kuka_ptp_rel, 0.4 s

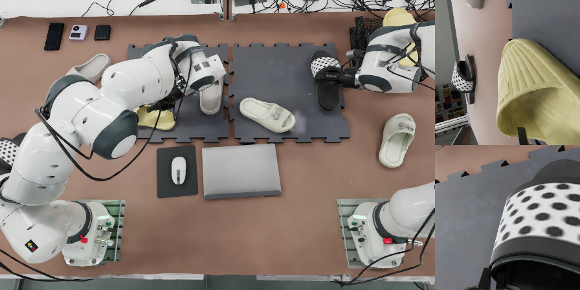R joints -6 18 17 -133 112 157 -100, 569 -385 100, 50 52 -69, 16 -84 -52, 10. L joints -47 50 7 -85 25 75 -56, 433 332 112, -28 87 -40, -5 -43 -90, 45. Camera -44 24 1036, 32 2 -95, 0 -100 -2

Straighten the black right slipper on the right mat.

R: PTP_REL {A1 0.63, A2 -0.04, A3 -0.71, A4 -0.03, A5 -0.02, A6 -0.22, A7 0.11}
R: GRIP(0.4)
L: GRIP(45.2)
